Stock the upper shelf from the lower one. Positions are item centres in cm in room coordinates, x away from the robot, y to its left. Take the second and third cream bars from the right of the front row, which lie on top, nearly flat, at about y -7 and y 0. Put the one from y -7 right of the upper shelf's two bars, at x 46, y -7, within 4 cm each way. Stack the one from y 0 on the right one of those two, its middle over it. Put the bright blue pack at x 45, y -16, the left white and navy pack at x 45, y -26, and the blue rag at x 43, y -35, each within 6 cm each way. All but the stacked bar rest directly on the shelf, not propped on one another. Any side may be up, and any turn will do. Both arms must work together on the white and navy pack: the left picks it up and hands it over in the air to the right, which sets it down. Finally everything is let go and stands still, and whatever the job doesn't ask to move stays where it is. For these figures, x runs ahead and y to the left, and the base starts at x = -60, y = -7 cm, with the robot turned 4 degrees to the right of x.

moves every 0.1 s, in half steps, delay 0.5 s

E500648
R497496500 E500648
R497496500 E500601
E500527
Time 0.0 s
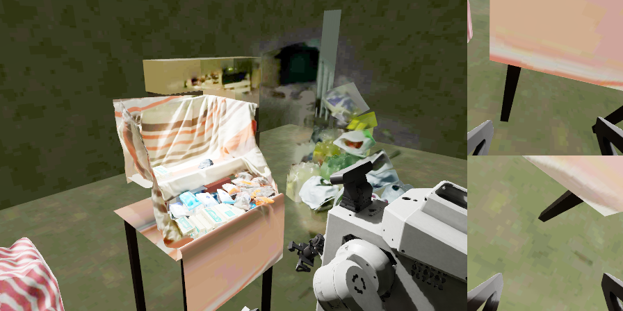C520 R580754562462584539526469591089e657748456 L506751471442536573567470568089e624727366 E500524

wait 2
R500486500e500486500 L500488500e500486500
R500472500e500472500 L500474500e500472500
R500460500e500460500 L500460500e500460500
R500456500e500456500 L500456500e500456500
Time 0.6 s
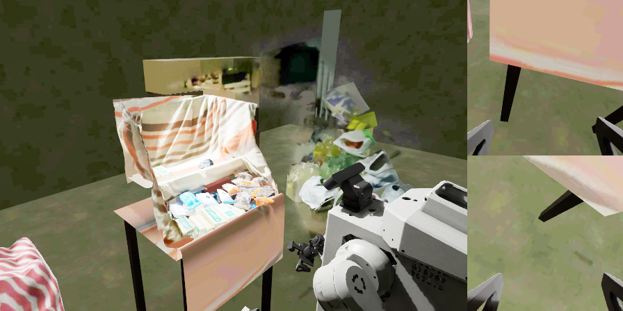C520 R580754562462584539526469591089e657748456 L506751471442536573567470568089e624726366 E500554

R500454500e500454500 L500454500e500454500
R502454501e500454500 L500454500e500454500
R500454500e500454500 L500454500e500454500
R500454500e500456500 L500454500e500454500
R500454500e500456500 L500454500e500454500
R500454500e500454500 L500454500e500454500
R500456500e500454500 L500454500e500454500
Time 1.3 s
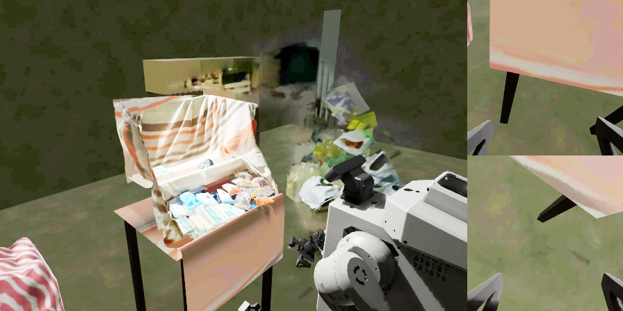C520 R580747562462584539526469591089e657741456 L506744471442536573567470568089e624720366 E500554

R500454500e500454500 L500454500e500454500
R500454500e500454500 L500456500e500454500
R500454500e500454500 L500454500e500456500
R500454500e500456500 L500454500e500454500
R500454500e500454500 L500454500e500454500
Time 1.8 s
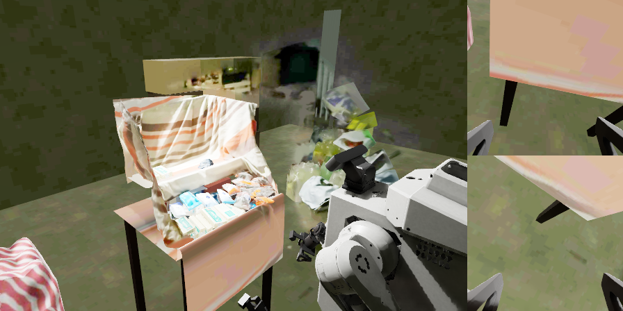C520 R580738562462584539526469591089e657732456 L506735471442536573567470568089e624711366 E500554

R500456500e500454500 L500454500e500454500
R500456500e500454500 L500454500e500454500
R500454500e500456500 L500454500e500456500
R500454500e500454500 L500456500e500456500
R500454500e500454500 L500456500e500454500
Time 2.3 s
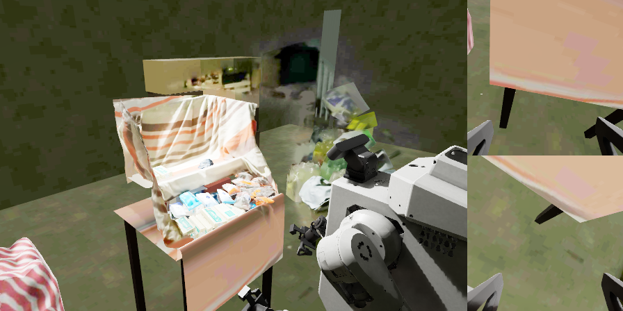C520 R580730562462584539526469591089e657723456 L506726471442536573567470568089e624702366 E500554

R500454500e500454500 L500454500e500454500
R500454500e500454500 L500454500e500454500
R500454500e500454500 L500454500e500454500
R500454500e500454500 L500454500e500454500
R500454500e500454500 L500454500e500454500
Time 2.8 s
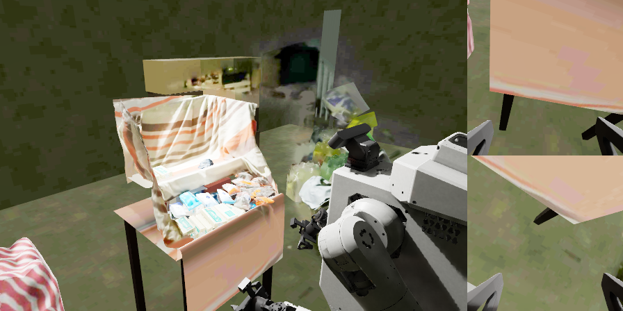C520 R580721562462584539526469591089e657715456 L506718471442536573567470568089e624693366 E500554

R500456500e500454500 L500456500e500454500
R500456500e500456500 L500454500e500456500
R500454500e500456500 L500454500e500454500
R500454500e500454500 L500456500e500454500
R500454500e500454500 L500456500e500454500
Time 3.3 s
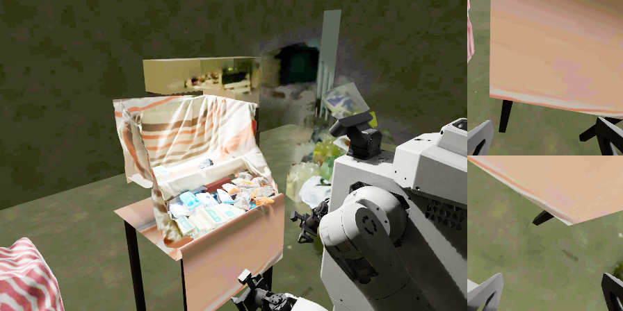C520 R580712562462584539526469591089e657706456 L506709471442536573567470568089e624685366 E500554

R500454500e500454500 L500454500e500454500
R500454500e500454500 L500454500e500454500
R500454500e500454500 L500454500e500454500
R500454500e500454500 L500454500e500454500
R500454500e500456500 L500454500e500454500
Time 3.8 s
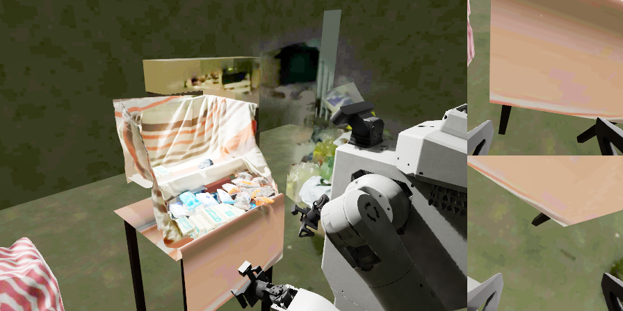C520 R580703562462584539526469591089e657697456 L506700471442536573567470568089e624676366 E500554

R500454500e500456500 L500454500e500454500
R500454500e500454500 L500454500e500454500
R500454500e500454500 L500456500e500454500
R500454500e500454500 L500456500e500454500
R498454499e500456500 L500454500e500454500
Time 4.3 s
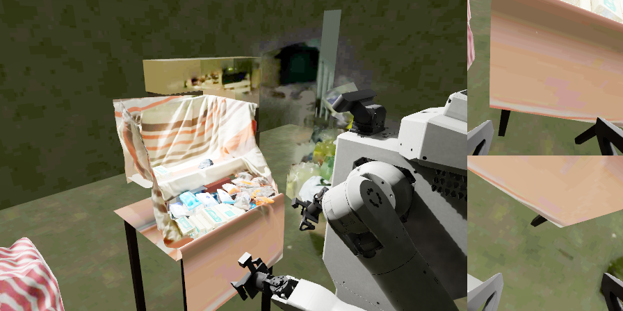C520 R580695562462584539526469591089e657688456 L506691471442536573567470568089e624667366 E500554

R500456500e500456500 L500454500e500454500
R500456500e500454500 L500454500e500454500
R500454500e500454500 L500454500e500454500
R500454500e500454500 L500454500e500454500
R500454500e500454500 L500454500e500454500
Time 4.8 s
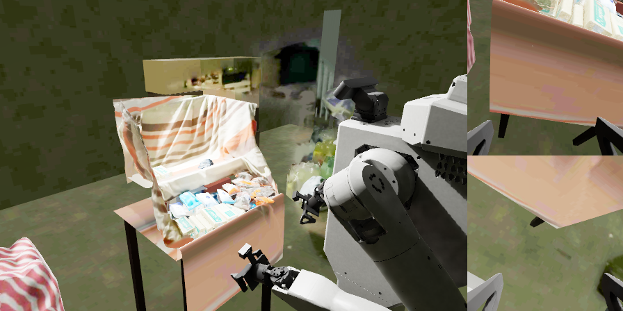C520 R580686562462584539526469591089e657679456 L506683471442536573567470568089e624658366 E500554

R500454500e500456500 L500454500e498454499
R500454500e500456500 L500456500e500454500
R500454500e500456500 L500456500e500454500
R500454500e500454500 L500454500e500454500
R500456500e500454500 L500454500e500454500
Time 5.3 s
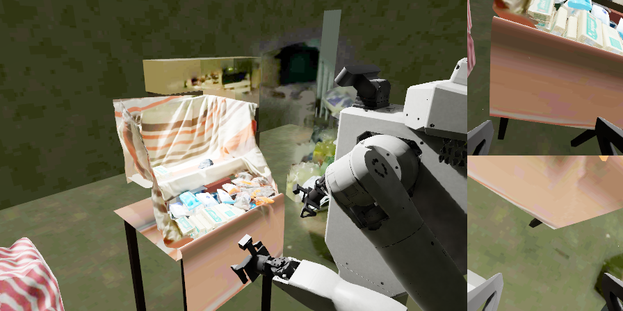C520 R580678562462584539526469591089e657672456 L506675471442536573567470568089e624650366 E500554

R500454500e500454500 L500454500e500454500
R500454500e500454500 L500454500e500454500
R500454500e500454500 L500454500e500454500
R500454500e500456500 L500454500e500454500
R500454500e500456500 L500454500e500456500
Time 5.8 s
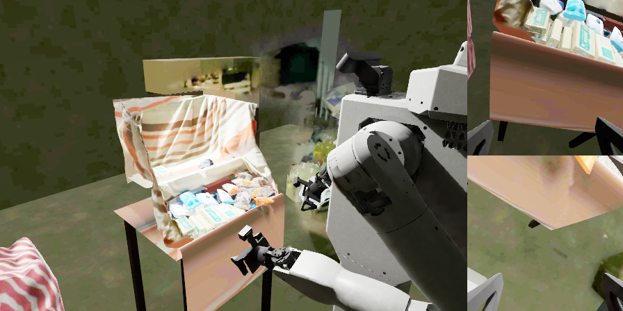C520 R580668562462584539526469591089e657662456 L506665471442536573567470568089e624641366 E500554

R500456500e500456500 L500454500e500454500
R498468499e500466500 L500468500e500466500
R500480500e500480500 L500482500e500480500
R500492500e500490500 L500492500e500490500
Re501494498 L500496500e500494500
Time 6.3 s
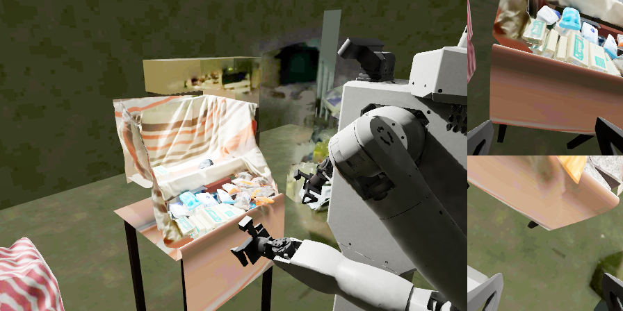C520 R580660562462584539526469591089e657654456 L506656471442536573567470568089e624632366 E500554

Re500494500 Le500494500
R500496500e500494500 Le500494500
hold
hold
hold
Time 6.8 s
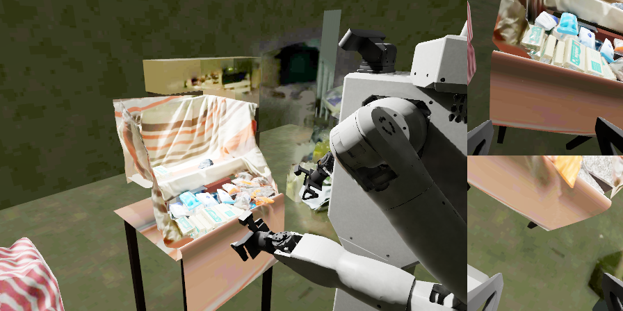C520 R580655562462584539526469591089e657648456 L506652471442536573567470568089e624627366 E500554

L500496500
hold
hold
L500496500
L500496500
L500496500
L500496500
hold
L500496500
L500496500
L500496500
hold
L500496500
L500496500
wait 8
R500482500e500482500 L500482500e500482500
R500468500e500468500 L500468500e500468500
R500458500e500458500 L500458500e500458500
R500456500e500456500 L500456500e500456500
R500454500e500454500 L500454500e500456500
R500454500e500454500 L500454500e500454500
R500454500e500454500 L500454500e500454500
R500454500e500454500 L500454500e500454500
R500454500e500454500 L500454500e500454500
R500454500e500454500 L500454500e500454500
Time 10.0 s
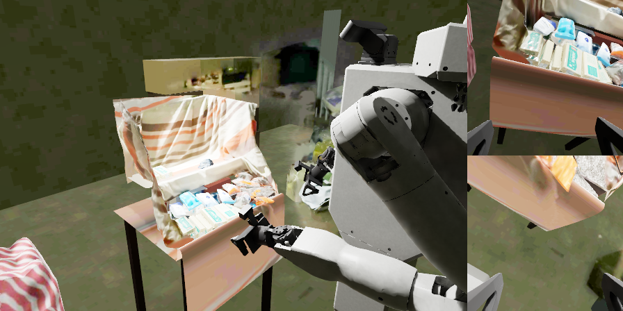C520 R580649562462584539526469591089e657643456 L506646471442536573567470568089e624622366 E500554

R502454501e500454500 L500454500e500456500
R500454500e500456500 L500454500e500456500
R500454500e500454500 L500456500e500454500
R502454501e500454500 L500456500e500454500
R500454500e500454500 L500456500e500454500
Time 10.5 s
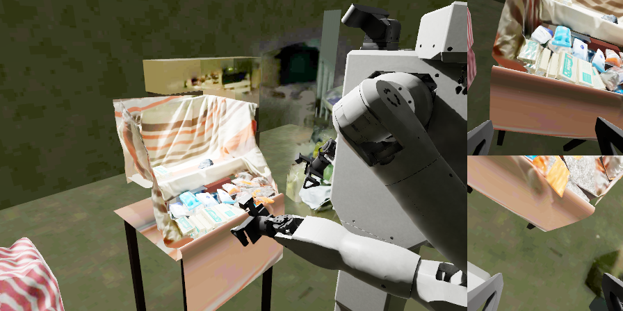C520 R580640562462584539526469592089e657634456 L506637471442536573567470568089e624613366 E500554

R500454500e500454500 L500456500e500454500
R500454500e500454500 L500456500e500454500
R500454500e499454502 L500456500e500454500
R499454502e499456502 L500456500e500454500
R500464500e499466502 L500466500e500464500
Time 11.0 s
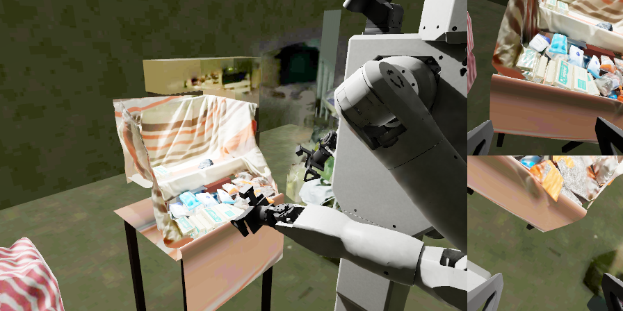C520 R580632562462584539526469592089e657625456 L506628471442536573567470568089e624604366 E500554

R500478500e500478500 L500480500e500478500
R500490500e500488500 L500492500e500488500
R500496500e500492500 L500496500e500492500
Re501492498 Le500492500
Re501492498 Le500492500
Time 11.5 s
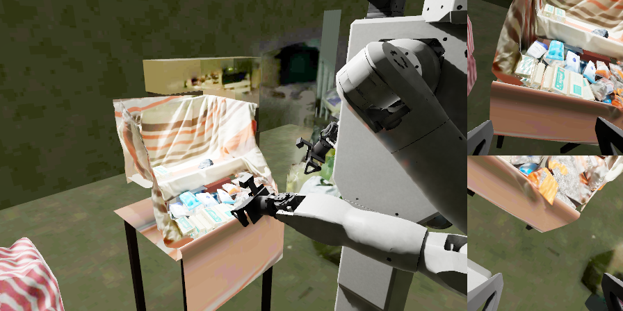C520 R580623562462584539526469592089e657617456 L506619471442536573567470568089e624596366 E500554

hold
hold
R500496500 L500496500
hold
L501496498
L500496500
L500496500
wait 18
B504503501
B508506502
B512509502
B515511502
B516512502
B516512503
B516512503
B516512503
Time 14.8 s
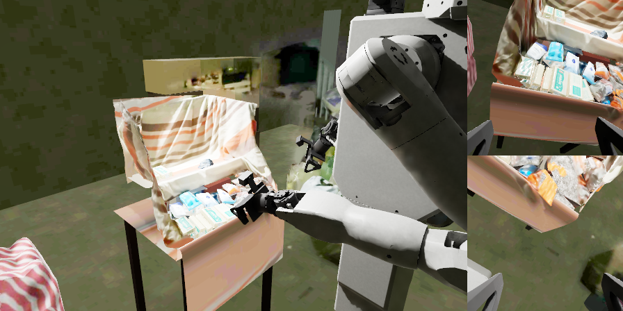C520 R579622562462584539526469592089e656616456 L505618471442536573567470568089e623595366 E500554

B516512502
B516511502
B516511502
B516511503
B516512503
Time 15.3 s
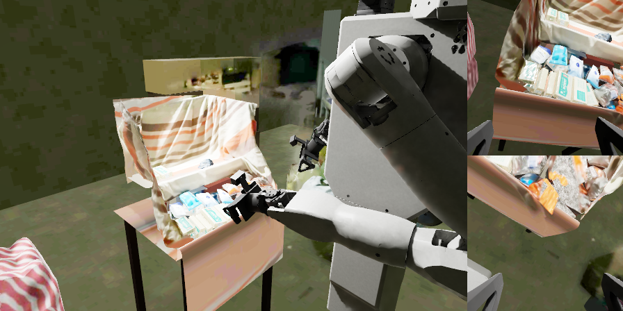C520 R573622563461584539525469592089e650616458 L499618472441536572566470569089e618595367 E500554

B516512503
B516512503
B517512502
B517512502
B517512502
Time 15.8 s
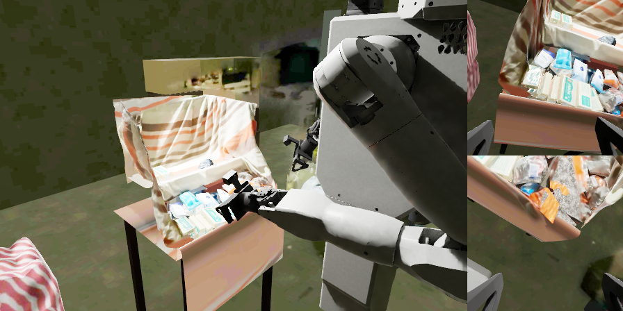C520 R566622564461584539524469592089e644616460 L493618473441536572566470569089e612595369 E500554

B516512503
B516512503
B516512503
B516512502
B516512502
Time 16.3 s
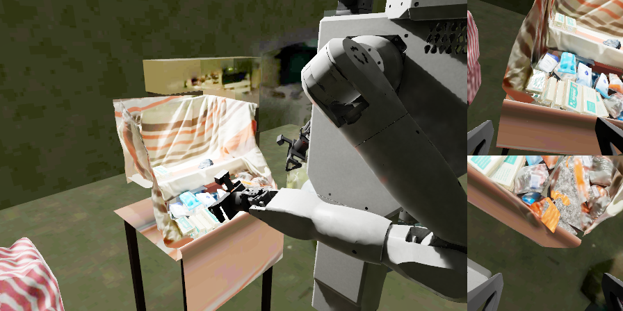C520 R559622565461584538524469592089e638616461 L487618473441536572565470569089e607595370 E500554

B516512502
B516512503
B516512503
B516511503
B516511502
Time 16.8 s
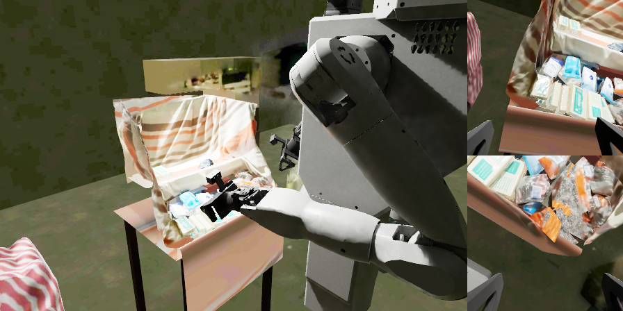C520 R552622566461584538523469592089e631616463 L480618474440536571565470570089e601595372 E500554

B516511502
B516512502
B516512503
B517512503
B517512503
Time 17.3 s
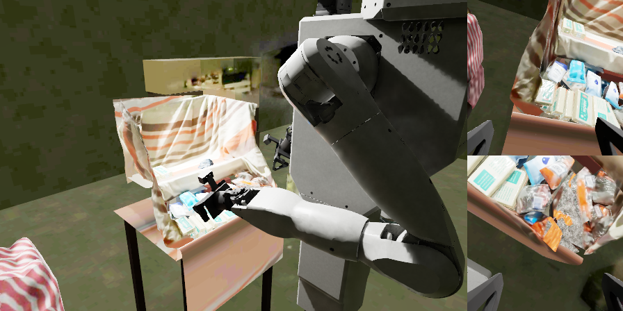C520 R546622567460584538523469592089e626616464 L475618474440536571564470570089e596595373 E500554

B517512503
B516512502
B516512502
B516512502
B516512503
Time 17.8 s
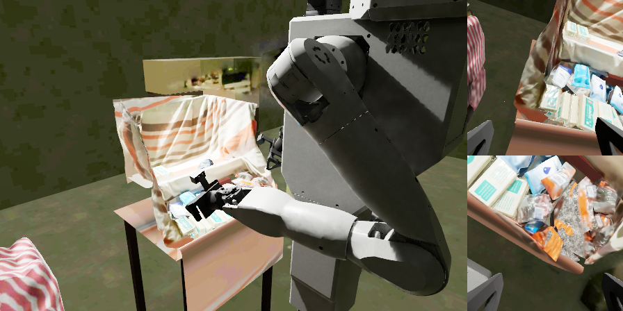C520 R539622568460584538522469592089e619616466 L468618475439536570564470571089e590595374 E500554

B516512503
B516512503
B516511502
B516511502
B516511503
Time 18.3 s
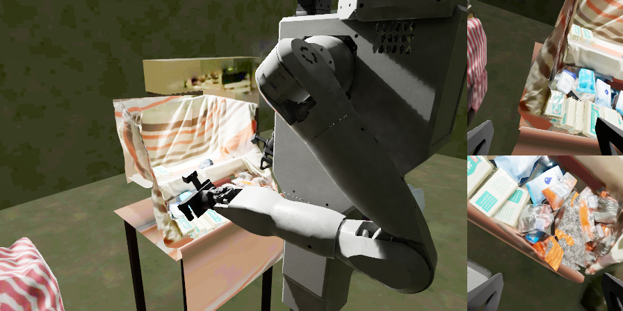C520 R532622569460584537521469593089e613616468 L462618475439536570564470571089e584595376 E500554

B516512503
B517512503
B517512502
B517512502
B516512502
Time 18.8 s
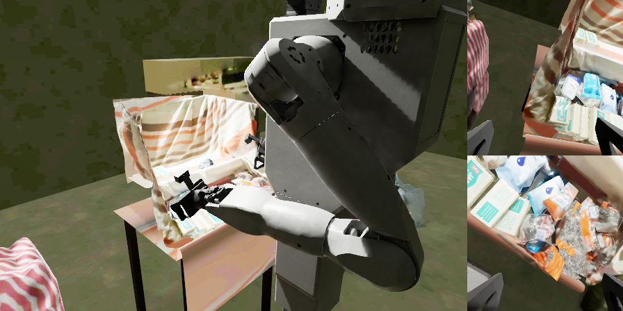C520 R525622570460584537521469593089e607616469 L455618476438536570563470572089e579595377 E500554

B516512503
B516512503
B516512503
B516512503
B516512502
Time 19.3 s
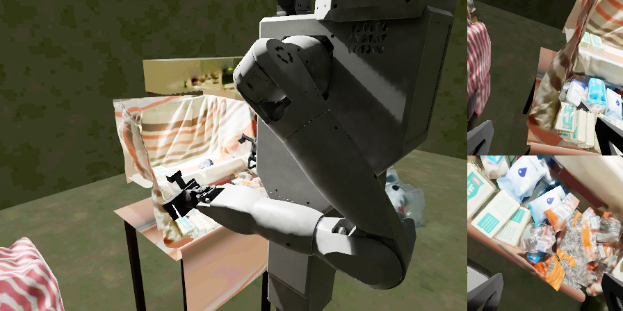C520 R518622571459584537520469593089e601616471 L449618476438536569563470572089e573595378 E500554

B516512502
B516511502
B517511502
B513508502
B509506501
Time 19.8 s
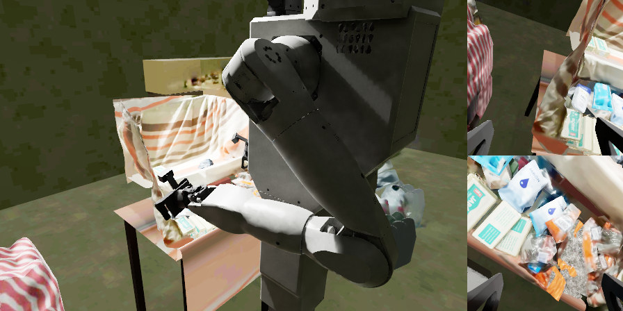C520 R511622572459584537519469593089e594616472 L443618477437536569562470572089e568595379 E500554

B505504501
hold
hold
hold
hold
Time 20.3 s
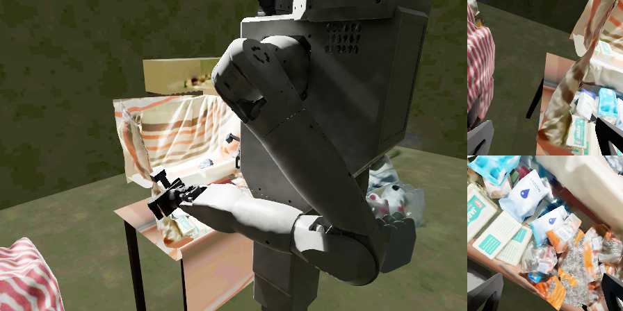C520 R505622573459584536519469593089e589616473 L437618477437536569562470573089e563595380 E500554

R497496500e501496501
R490498499501498501500e504496501
R480498497503494506500e507496501
R470498496506492509500e513496504
R462502493507490510500e517496506
R452504489507486513500e520496509
R446504486507486516500e521496510
R445504481507488518500e527496510
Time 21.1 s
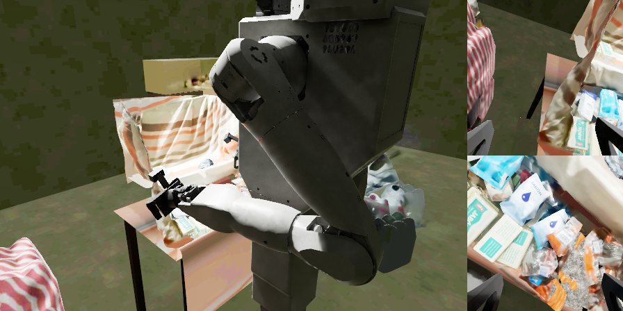C520 R502621572458583536518469593089e588616474 L436618477437536568562470573089e562595381 E500554

R444506474506490523500e530494510
R444508472504490524500e532494510
R445510467501492524500e532494513
R446510466497496525500e532494516
R453512464496500527500e534492517
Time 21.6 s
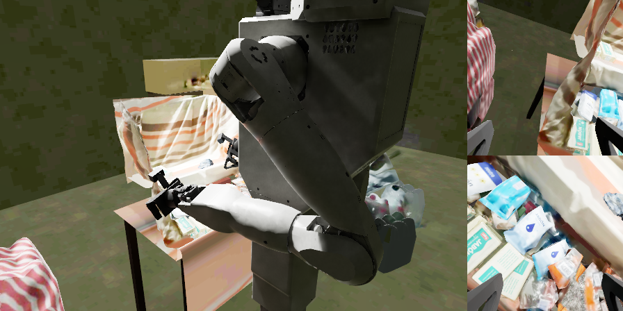C520 R490621570444574537514464592089e591616476 L436618477437536568562470573089e562595381 E500554

R461516466493504527500e537492517
R472524466487508524500e537492517
R480530469484512521500e537490517
R490536473483516520500e537490517
R500546475480518517500e535490516
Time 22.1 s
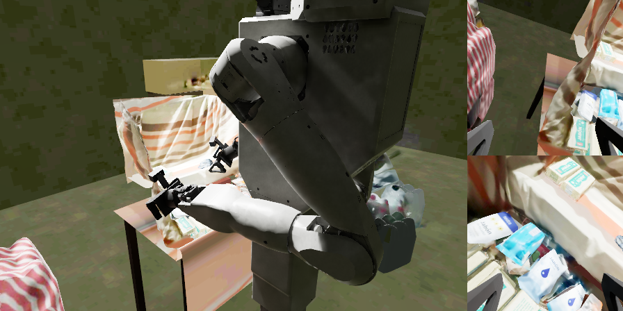C520 R474621562425557535518467592089e598615479 L436618477437536568562470573089e562595381 E500554

R510556476477522511500e535488516
R520564480477524506500e534488517
R527568479476526501500e532488516
R535572482476526498500e531488514
R541574479476524496500e530488513
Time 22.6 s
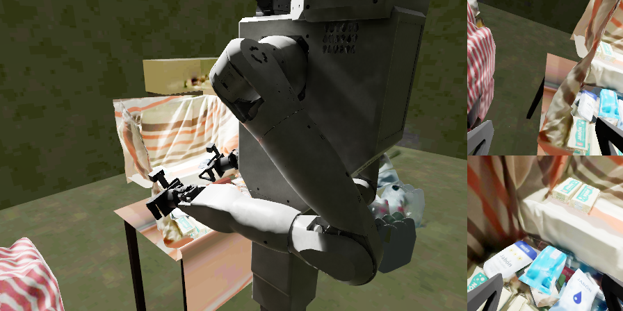C520 R466627554418543538535484593089e606614482 L436618477437536568562470573089e562595381 E500554

R547574482477524491500e528488514
R548572480480524489500e524488513
R547564482483520489500e523490511
R544556482484516490500e520490509
R538544485489514491500e516490507
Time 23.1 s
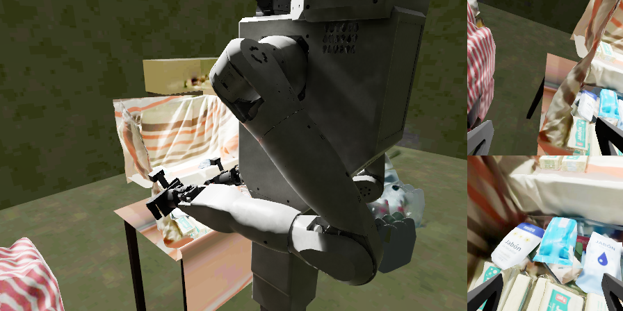C520 R472643549426548546556506583089e614612486 L436618477437536568562470573089e562595381 E500554

R530532487492512491500e511492506
R518518493494506494500e506494503
R507506499e504496501
R504502499
hold
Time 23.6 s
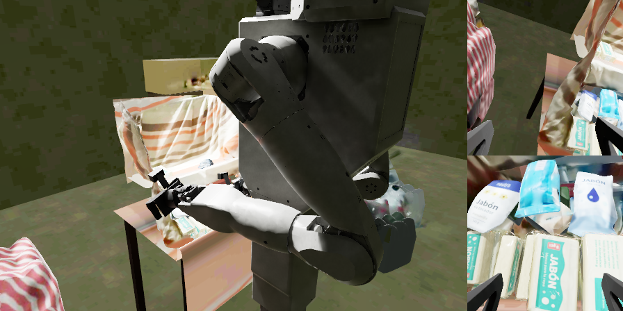C520 R482660544439562550571513570089e619611488 L436618477437536568562470573089e562595381 E500554

hold
hold
hold
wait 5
R500496500
hold
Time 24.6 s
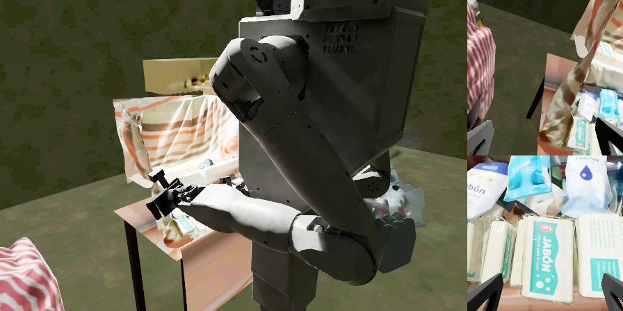C520 R485663542443565550574513567089e619610489 L436618477437536568562470573089e562595381 E500554

R499496501
R499496501
hold
hold
hold
R500496500
hold
hold
R500496500
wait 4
R483520508500504503487
R467544515500508503487
R470544513500506500494
R460524511
R462522515
R467528518
R470524515
R475514511
R479510507
R486502503500500500460
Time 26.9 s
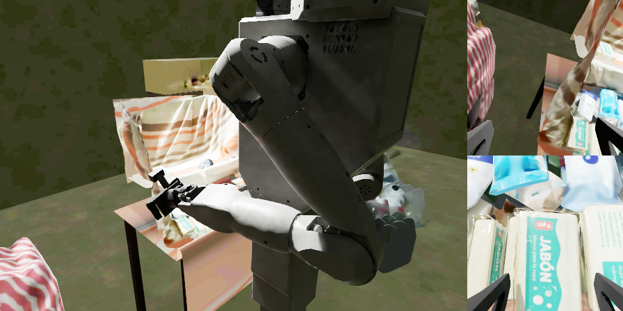C520 R482673544445566552576513563075e614612488 L436618477437536568562470573089e562595381 E500554

R492498500500500500460
R493494499500500503460
R494494500501500501460
R494494500500500500460
R493448501
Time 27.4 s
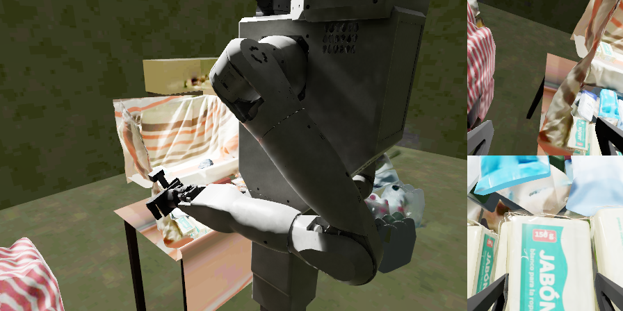C520 R476680548446566552577513563070e607614491 L436618477437536568562470573089e562595381 E500554

R493400501
R477370514504496504490
R466370528508496506490
R462384544510496504490
R453382549511494503490
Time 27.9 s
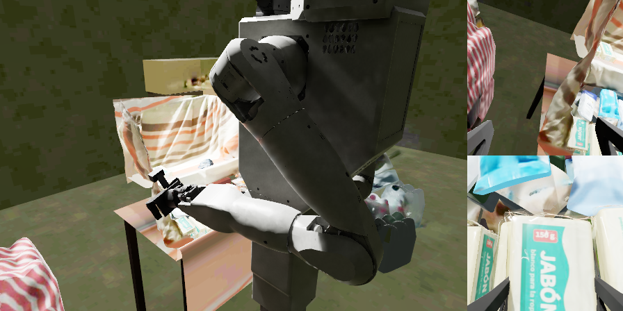C520 R476680548447566552577512563064e606615491 L436618477437536568562470573089e562595381 E500554

R447380552511494503490e452506525
R446378554513494504490e445506524
R465420532508498506490
R479462504503498506490
R493488496
